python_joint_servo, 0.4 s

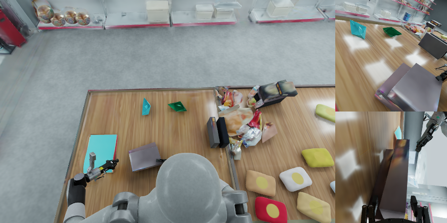R joints 9 17 -46 -66 -95 -37 -28, 304 107 60, 16 97 -17, 3 17 98, 62. L joints 29 56 -6 -70 -53 -3 -65, 307 402 120, 58 -70 -42, -59 -72 38, 0. Camera 4 49 1332, 50 -1 -87, -3 -100 0
right.servo_j([0.163, 0.296, -0.801, -1.151, -1.658, -0.643, -0.493])
right.gripper.move(0.062)
left.servo_j([0.505, 0.983, -0.099, -1.221, -0.929, -0.045, -1.128])
left.gripper.move(0.000)

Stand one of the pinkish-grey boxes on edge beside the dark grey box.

right.servo_j([0.170, 0.284, -0.805, -1.138, -1.660, -0.641, -0.497])
right.gripper.move(0.000)
